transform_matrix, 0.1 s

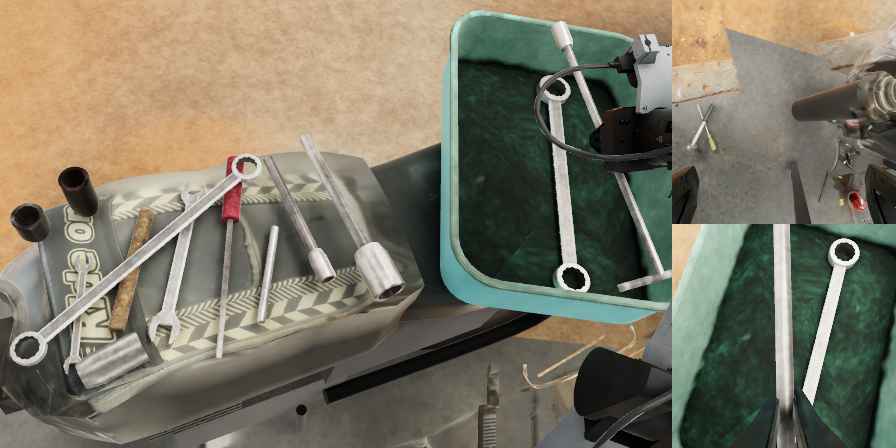R 372 -497 196, 56 -3 -83, -6 -100 0, 9. L 280 358 168, 46 1 -89, -1 -100 -1, 98. Camera 60 -7 752, 42 -24 -88, -26 -96 13
right matrix: 0.824 -0.061 0.563 0.372 -0.051 -0.998 -0.033 -0.497 0.564 -0.002 -0.826 0.196; gripper: 0.009
left matrix: 0.888 -0.011 0.460 0.280 -0.016 -1.000 0.007 0.358 0.459 -0.014 -0.888 0.168; gripper: 0.098

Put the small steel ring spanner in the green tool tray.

right matrix: 0.810 -0.196 0.553 0.379 -0.158 -0.980 -0.117 -0.540 0.565 0.007 -0.825 0.191; gripper: 0.000
left matrix: 0.887 -0.010 0.461 0.281 -0.015 -1.000 0.007 0.358 0.461 -0.013 -0.887 0.169
